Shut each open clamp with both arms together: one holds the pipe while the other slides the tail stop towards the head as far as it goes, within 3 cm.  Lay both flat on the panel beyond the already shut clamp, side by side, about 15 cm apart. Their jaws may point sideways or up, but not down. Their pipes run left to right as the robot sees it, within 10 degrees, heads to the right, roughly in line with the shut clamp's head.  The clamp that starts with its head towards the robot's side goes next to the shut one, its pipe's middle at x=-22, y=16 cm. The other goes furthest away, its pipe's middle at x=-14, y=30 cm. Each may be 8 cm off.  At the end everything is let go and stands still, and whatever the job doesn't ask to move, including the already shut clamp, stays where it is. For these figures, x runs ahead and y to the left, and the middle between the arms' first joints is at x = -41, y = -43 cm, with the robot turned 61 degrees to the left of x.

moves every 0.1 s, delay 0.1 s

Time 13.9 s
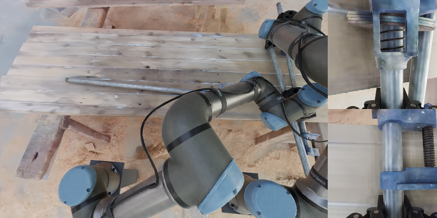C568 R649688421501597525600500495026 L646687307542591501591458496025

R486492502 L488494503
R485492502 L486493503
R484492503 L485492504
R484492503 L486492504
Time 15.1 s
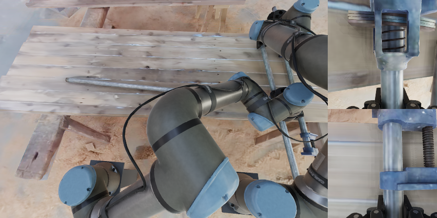C568 R637687421501597525600500495026 L633687308541591501591459496025

R492490502 L494489503
R490488503 L492487504
R489486503 L491484504
R490486502 L492485503
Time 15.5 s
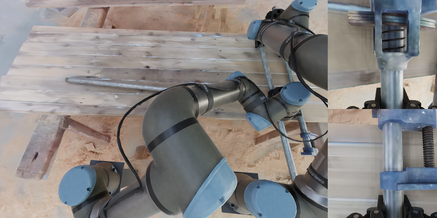C568 R633685421501597525600500495026 L630685308541591501591459496025

R491486502 L494485503
R493487502 L495486503
R496490502 L498488503
R498493502 L500491503
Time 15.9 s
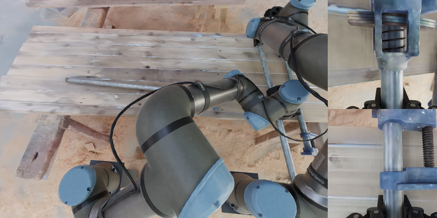C568 R631682421501597525600500495026 L628682308541591501591459496025

R499494502 L501493503
R499495502 L501493503
R499495502 L501493503
R500495502 L502493503
R500494502 L502493503
R500495502 L501493503
R499495502 L501493503
R499495502 L501493503
R500493502 L502493503
R500491502 L502492503
R500487502502500500490 L502491503502500499490
R500483502 L502490503
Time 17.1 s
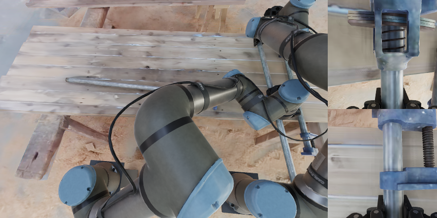C568 R631681421501597525600500495026 L628682308541591501591459496025

R501480502504500499490 L502489503504500499490
R502479502504500499490 L502488504504500498490
R503478503504501499490 L502488505504500498490
R502478503503501499490 L502488505503501498490
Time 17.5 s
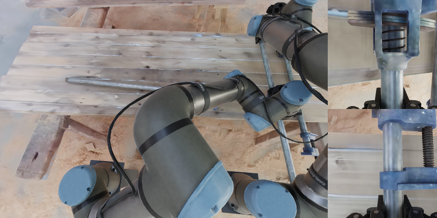C568 R631676422502596529600500495026 L628680308542591504591459494025

R503478502504501499490 L502488504504501498490
R503477503504500499490 L503487504504501498490
R503479503504500499490 L503487504504500498490
R505480504503501498490 L503486505503501497490
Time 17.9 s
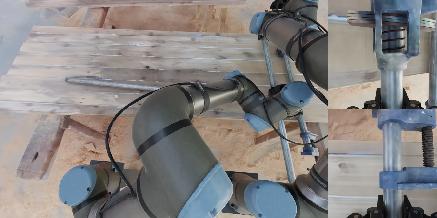C568 R632670422503595532600499495026 L628679309542590507591458492025

R507479504503502498490 L503485506503501496490
R509480504503502498490 L503486506503502496490
R508479505503502498490 L503486507503502496490
R509479505503502497490 L503486507503502496490
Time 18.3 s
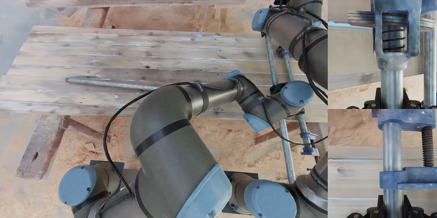C568 R635665423506594534600496492026 L629676310545589508589456489025

R509479506503502497490 L503486507502502496490
R508480505503502498490 L503486507502502497490
R509481505503502498490 L502486507502502497490
R510480505502503497490 L502486507502502497490
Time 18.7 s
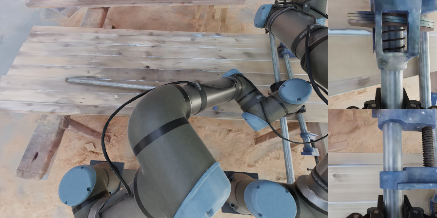C568 R638660424510593536599494490026 L629674312548587509587454486025

R511481506502503497490 L503485508502503496490
R511481506502503497490 L502486508502503496490
R510481506503503498490 L502485508502503496490
R511482505502503497490 L501485507502503496490
